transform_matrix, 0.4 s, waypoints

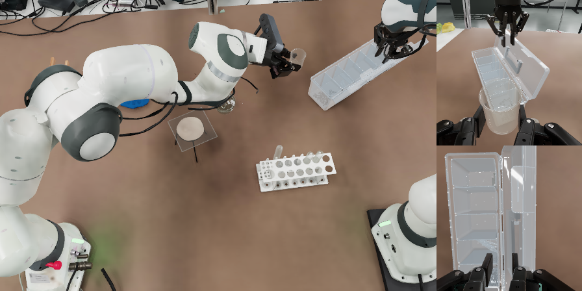R 518 -530 204, 0 1 -100, -86 -52 0, 30. L 478 -228 251, 10 -86 -50, -99 -13 1, 43. Camera -214 28 1117, 44 -1 -90, -6 -100 -2
right matrix: 0.517 -0.856 0.001 0.518 -0.856 -0.517 0.006 -0.530 -0.005 -0.003 -1.000 0.204; gripper: 0.030
left matrix: 0.073 -0.992 0.103 0.478 -0.496 -0.125 -0.859 -0.228 0.865 0.011 -0.501 0.251; gripper: 0.043

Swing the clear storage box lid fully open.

right matrix: 0.520 -0.854 -0.010 0.524 -0.854 -0.520 0.000 -0.525 -0.005 0.008 -1.000 0.212; gripper: 0.062
left matrix: 0.071 -0.992 0.101 0.480 -0.499 -0.123 -0.858 -0.230 0.864 0.011 -0.504 0.252; gripper: 0.003
